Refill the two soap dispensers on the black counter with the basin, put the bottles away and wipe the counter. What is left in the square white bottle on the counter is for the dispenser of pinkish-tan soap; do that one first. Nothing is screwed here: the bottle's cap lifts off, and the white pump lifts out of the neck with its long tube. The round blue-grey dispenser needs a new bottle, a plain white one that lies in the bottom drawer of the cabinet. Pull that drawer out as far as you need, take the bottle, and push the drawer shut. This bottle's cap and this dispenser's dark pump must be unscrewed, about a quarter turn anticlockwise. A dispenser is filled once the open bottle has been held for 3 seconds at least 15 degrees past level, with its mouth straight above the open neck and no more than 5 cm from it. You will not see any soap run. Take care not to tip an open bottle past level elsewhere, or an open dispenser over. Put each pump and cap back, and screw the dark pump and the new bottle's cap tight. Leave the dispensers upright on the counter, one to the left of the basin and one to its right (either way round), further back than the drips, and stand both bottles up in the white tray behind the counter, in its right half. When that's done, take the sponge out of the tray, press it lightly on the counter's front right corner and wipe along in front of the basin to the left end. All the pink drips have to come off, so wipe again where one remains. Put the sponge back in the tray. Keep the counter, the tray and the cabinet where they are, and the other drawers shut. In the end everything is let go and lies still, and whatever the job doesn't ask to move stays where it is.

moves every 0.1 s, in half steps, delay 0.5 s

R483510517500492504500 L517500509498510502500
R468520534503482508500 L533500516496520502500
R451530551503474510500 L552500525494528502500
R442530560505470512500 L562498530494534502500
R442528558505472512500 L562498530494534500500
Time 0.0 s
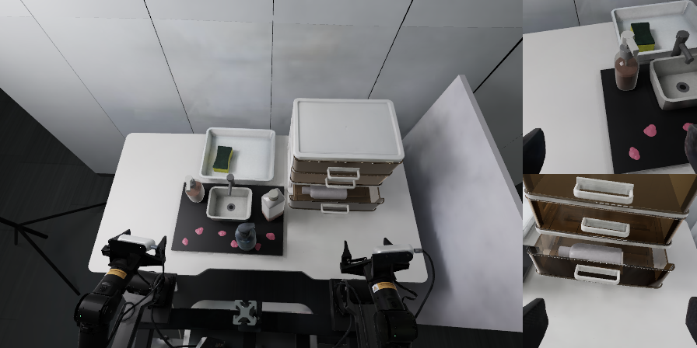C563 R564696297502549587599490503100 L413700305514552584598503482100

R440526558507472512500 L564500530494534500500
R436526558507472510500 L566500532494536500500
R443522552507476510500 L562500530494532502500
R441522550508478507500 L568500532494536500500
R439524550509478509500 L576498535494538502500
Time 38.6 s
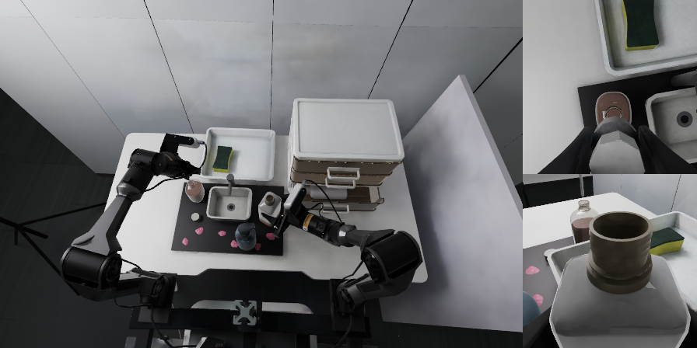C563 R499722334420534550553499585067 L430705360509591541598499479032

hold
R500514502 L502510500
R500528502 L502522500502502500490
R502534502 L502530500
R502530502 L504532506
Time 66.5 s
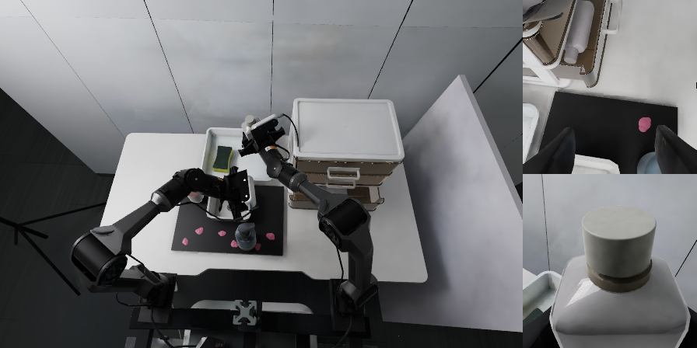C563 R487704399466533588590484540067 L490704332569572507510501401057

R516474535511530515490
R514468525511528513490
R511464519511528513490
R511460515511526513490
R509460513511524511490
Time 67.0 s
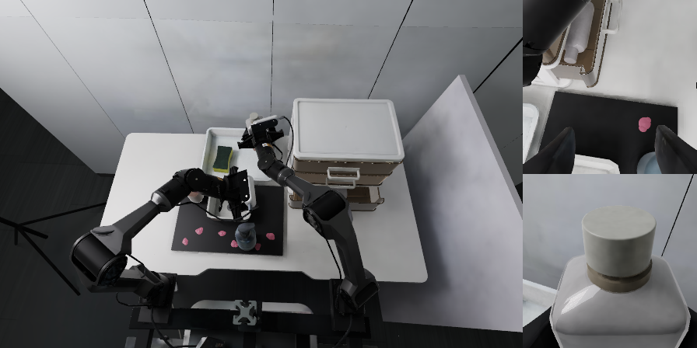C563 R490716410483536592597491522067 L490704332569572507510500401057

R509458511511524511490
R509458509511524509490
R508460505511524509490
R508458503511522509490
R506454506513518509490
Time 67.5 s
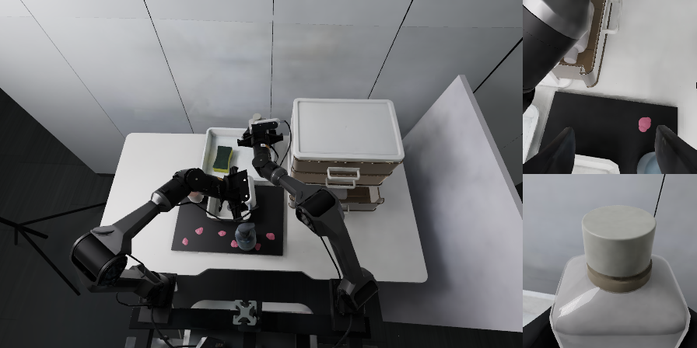C563 R492722412494538592600495509067 L490704332569572507510500401057

R506448508514514507490
R504444508514510507490
R504444508514510507490
R504444508514510507490
R502450506512508507490
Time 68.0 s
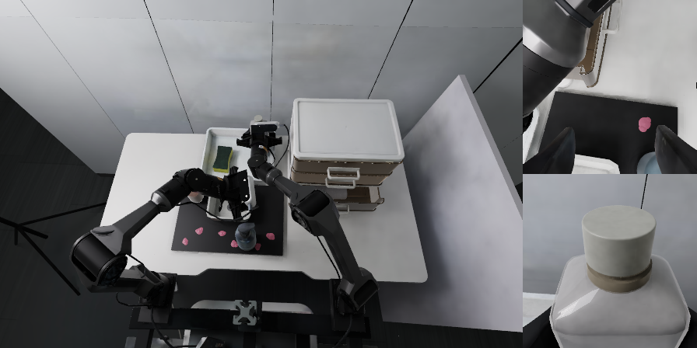C563 R493725412502540592600497499067 L490704332569572507510500401057

R500464504508504505490
R500476502
R500482502
R500488502
R500494500
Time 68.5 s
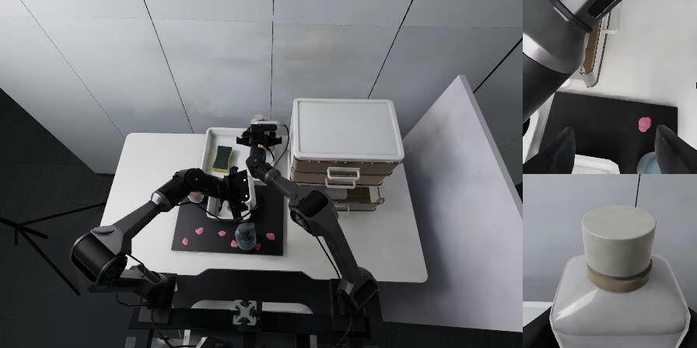C563 R493722413505537593600498495067 L490704332569572507510500401057

hold
hold
hold
hold
hold
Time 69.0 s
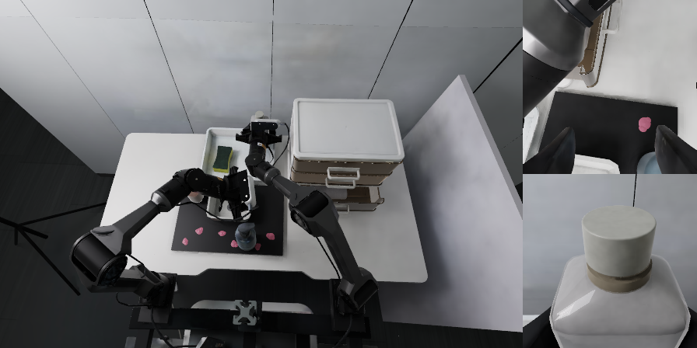C563 R493719413506535594600501493067 L490704332569572507510500401057

R500520500
R500540502
R500554500
R502568500
R504570500496500494490
R504562500496500494490
R506552500496502496490
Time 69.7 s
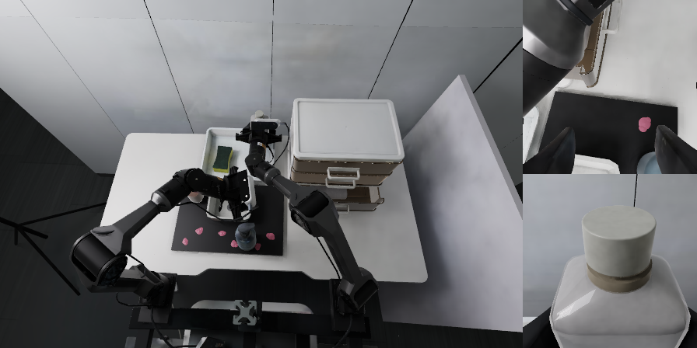C563 R493718414506533594600501494067 L490704332569572507510500401057

R508546499
R508544499
R508544497
R508544497496502494490
R508540497496502494490
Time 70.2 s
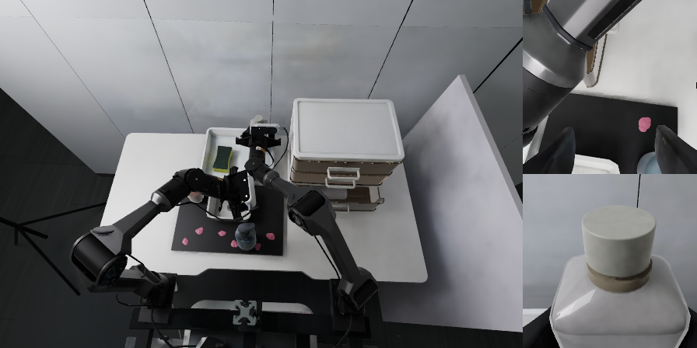C563 R492725414505533594600502494067 L490704332569572507510500401057

R508534497496500496490
R508530497
R508526499
R506526500
R506524500
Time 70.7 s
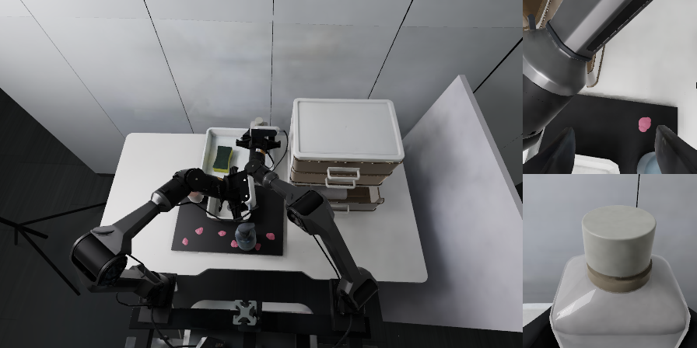C563 R492728414505533594600502494067 L490704332569572507510500401057

R504522498
R504518498
R502512498
R500504500
hold
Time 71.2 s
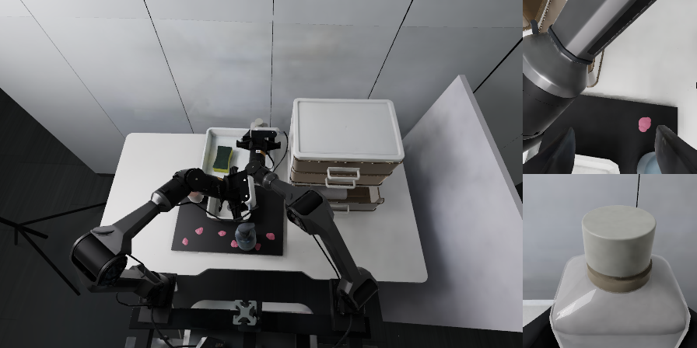C563 R492730414505533594600502494067 L490704332569572507510500401057

hold
R500502500500500498527 L487506485500508502500
R500502500500500498527 L474514472500516506500
R500502500500500500519 L457524453501528510500
L446524439501536512500
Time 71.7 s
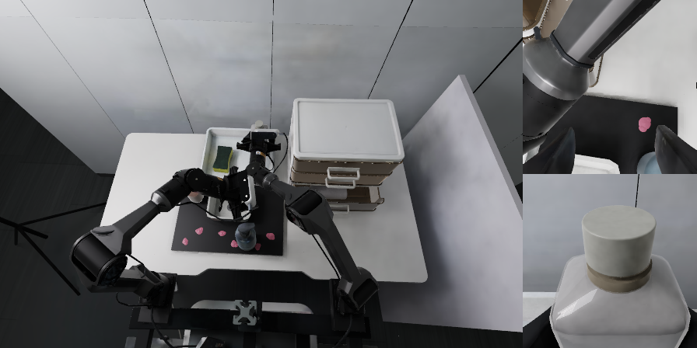C563 R493732413505534594600500494067 L490704332569572507510500401057

L459514453503530508500
R499494478 L457518451503532508507
R497488456 L453526449505534510507
R500480438 L455538447505538512500
R491468428 L459546453505540512500
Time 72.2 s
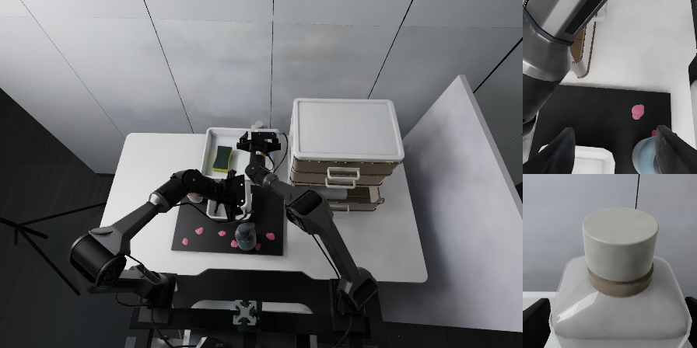C563 R493732413505534594600500495093 L485707328567575501502500400057

R490466437 L474542468505532510500
R493472448 L485540479504526508500
R498480464502496500500 L493528488502516506500
R500488474502492498500 L498516494500508502500
R497492482504490498500 L500508496
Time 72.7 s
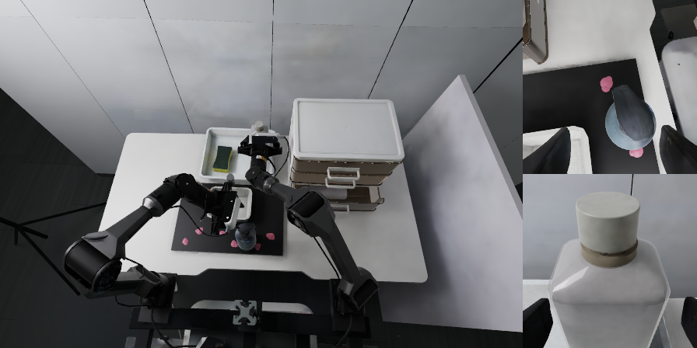C563 R494732407506535593600499494093 L477713318560579487478500402063

R493494484504486498500 L500506496
R491494485504486498500 L500504496
R491496485502484498500 L500504496
R489496485502482498500 L500502496
R489498483500482498500
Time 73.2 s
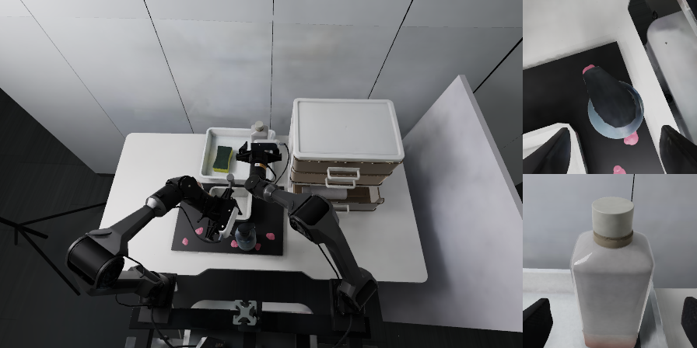C563 R493728399504534594600498496093 L474718316555582481465501406063

R489496479500478498500
R488496477500476496500
R484498467502466494500
R481500461503460490500
R479506455503454488500
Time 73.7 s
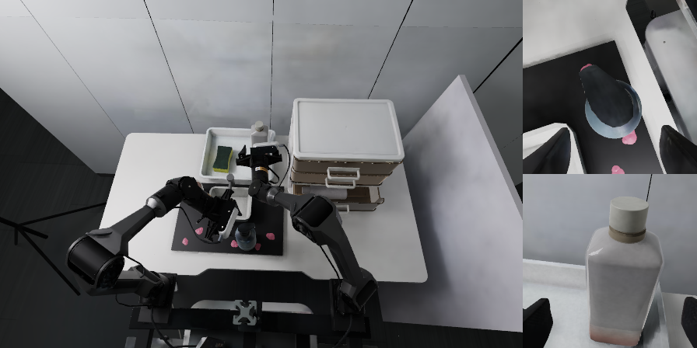C563 R491728396495531595600494507093 L474719315554582480465501406063

R479508453503452488500
R483512453501452488500
R485512453501452488500
R489514451501452488500
R493514446501454488500
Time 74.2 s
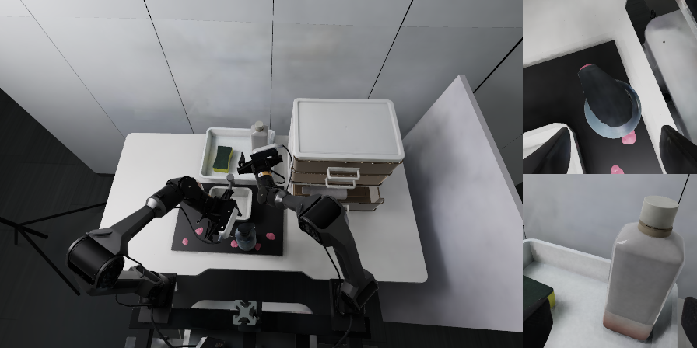C563 R488728391477531592595488527093 L474719315554582480465501406063

R494514436499452490500
R496510430500452494500
R495504420498452498500
R496502410498452502500
R498498432498468504500
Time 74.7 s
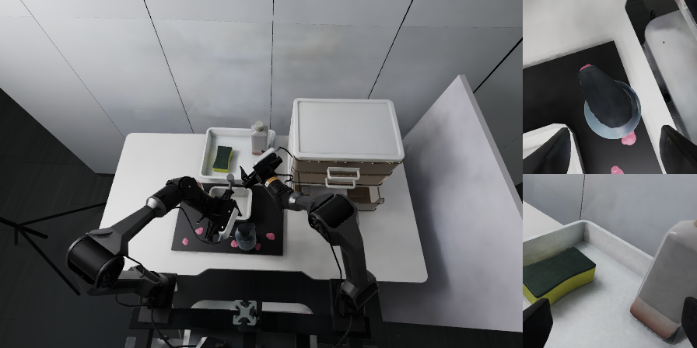C563 R485731382450532580579479557093 L474719315554582480465501406063

R502496432496470504500
R505494426496470504500
R508494431496472504500
R513496423494470502500
R521496421494470500500
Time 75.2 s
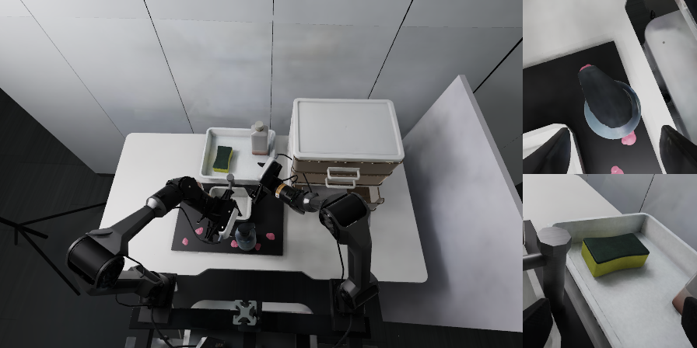C563 R484734367428537559555477581093 L474719315554582480465501406063

R525496426494474500500
R531500424494474500500
R539502423492474501500
R543502423490474501500
R537504415488474503500
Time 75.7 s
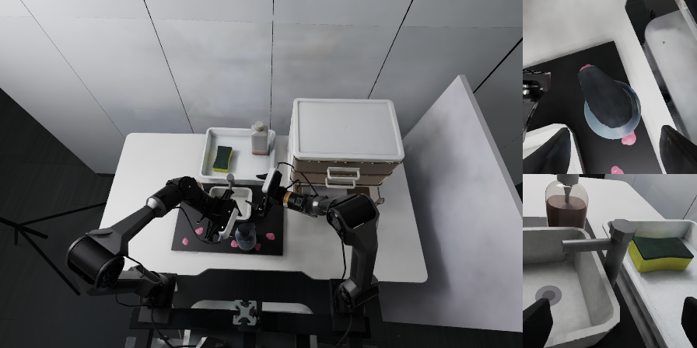C563 R485735353417538542537479591093 L474719315554582480465501406063

R528506410486474503500
R523506416486478503500
R507506423486482505500
R494506430486486505500
R486504439486490505500
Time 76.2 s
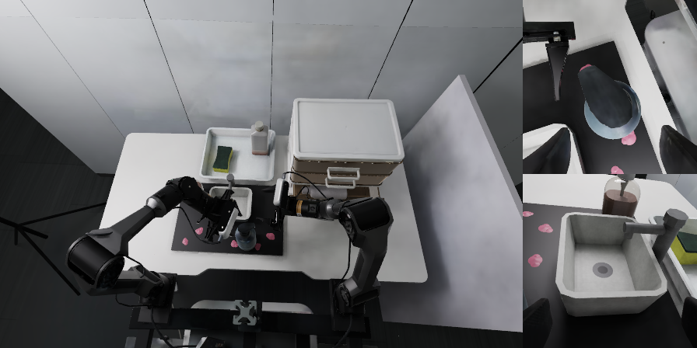C563 R492735338411540524518483597093 L474719315554582480465501406063

R485506447488492505500
R487506457490492505500
R488506465490496505500
R488506471490498503500
R488506473490498503500
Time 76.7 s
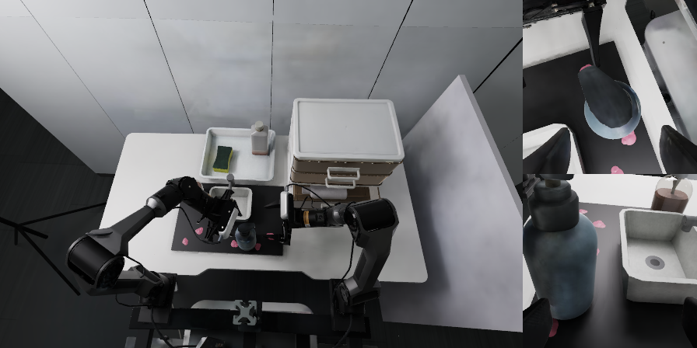C563 R495737324409540508505491599093 L474719315554582480465501406063

R488506477492500503500
R489506479492500503500
R489506479492500503500
R491506483492500503500
R495504488492502503500
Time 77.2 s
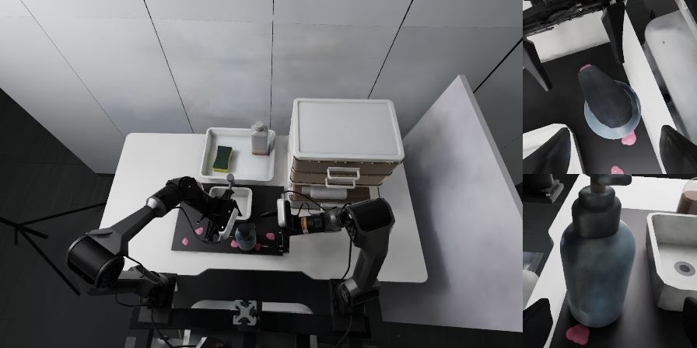C563 R492738317408539501499495600093 L474719315554582480465501406063

R497504492494504502500
R500502494494504502500
R500502494494502500500
R500502494
R500502494
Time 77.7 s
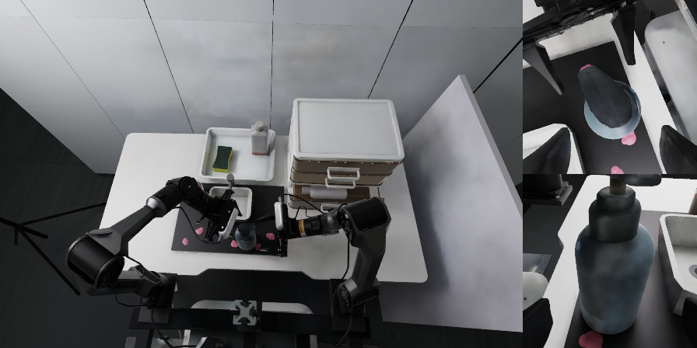C563 R491739314408538498497497600093 L474719315554582480465501406063

R500502496
hold
hold
hold
hold
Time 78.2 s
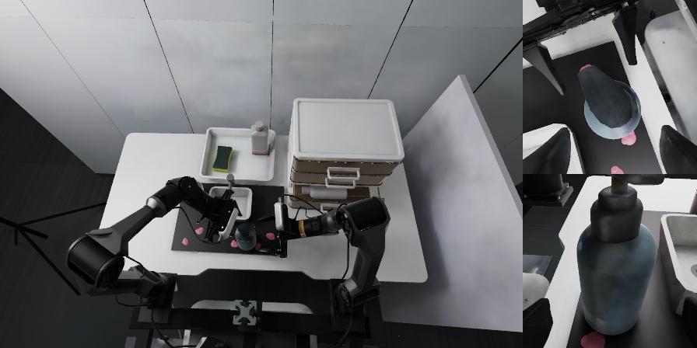C563 R490739313408538498497498600093 L474719315554582480465501406063

R480506501 L510514497
R464512500500500502500 L520528495
R468510502 L518526495
R467506510506502502500 L518530497
R467504512506502502500 L516528497
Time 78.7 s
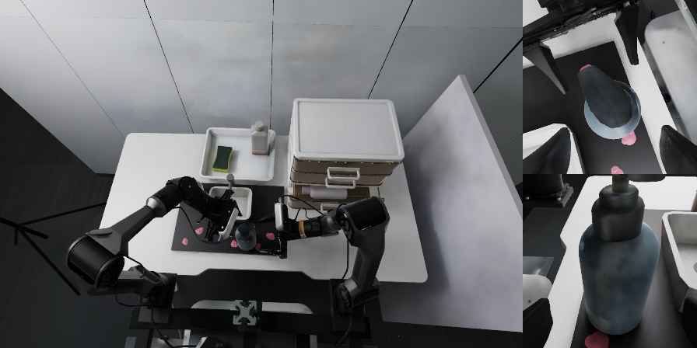C563 R490739313408538498498500600093 L474719315554582480465501406063

R465506510506500502500 L516530495
R471506510 L514526495498500502500
R477504510506500502500 L512522497
R479502509506500502500 L510520497
R479502511 L510520497
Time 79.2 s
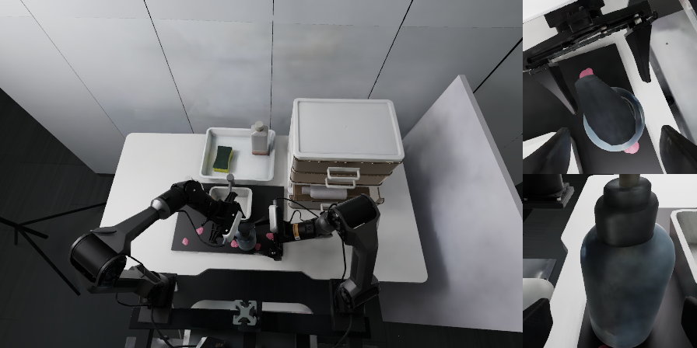C563 R485741312408538497498503600093 L477722314555582481465502406063

R479502511506500502500 L510520497
R479502509 L508520497
R483500509 L506516498
R489498509 L504512500
R493496510 L502508500
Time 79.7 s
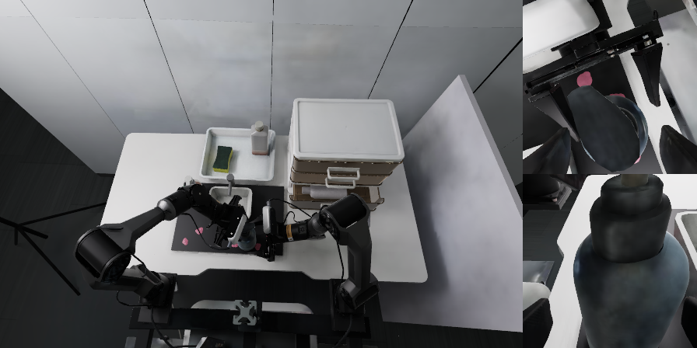C563 R481743312407538498499502600093 L479726313554582481465501406063

R495496510 L500506500
R495496508 L500506500
R495496508504498502490 L500506500
R496498506504498502490 L500504500
R498500504502498500481
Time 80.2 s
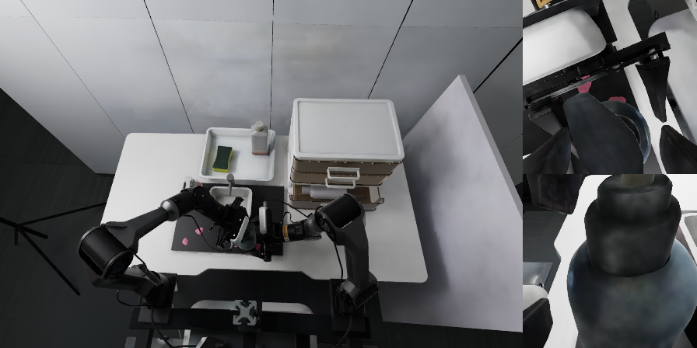C563 R478744312407538498499502600093 L481728313554582481465501406063

R500500500502500500481
R502500500500500500481
R502500500500500500481
R502500498500500500481
R500500498500500500490
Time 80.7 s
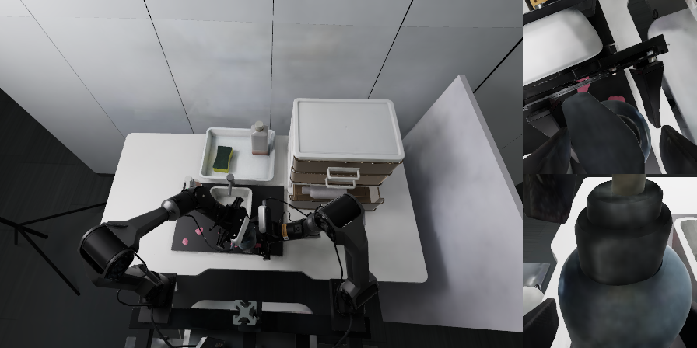C563 R477744313407537499499501600081 L481729313554582480465501406063

R500500498500500500490
R502500498500500500490 L500500500500502500490
L500500500500502500490
L500500500500500500481
L500498500500500500481
